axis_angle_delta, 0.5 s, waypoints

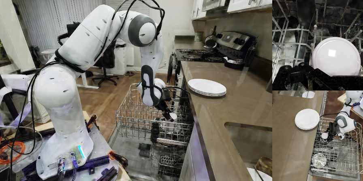R 617 -40 -11, 51 -46 -73, -66 -75 2, 88. Camera -31 -491 580, 53 72 -45, 81 -59 0

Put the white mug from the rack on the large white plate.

position: 0.3 -0.4 -0.6; rotation: -0.12 -0.67 -0.73 0.8
